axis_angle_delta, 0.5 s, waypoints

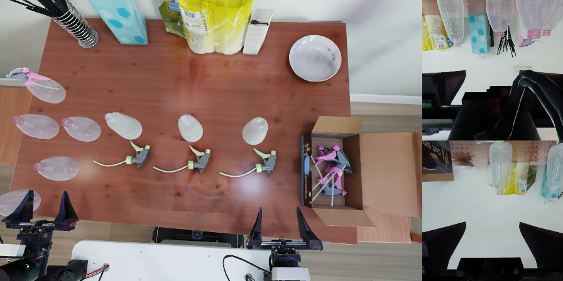R 240 -288 176, 100 7 -6, -7 100 1, 88. L 243 309 183, 100 3 -3, -3 100 3, 88. Camera 310 -146 713, 18 7 -98, 6 -100 -6

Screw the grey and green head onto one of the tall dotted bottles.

right position: 2.2 0.4 -1.9; rotation: 0.67 0.72 -0.15 24.3; gripper: 4.2
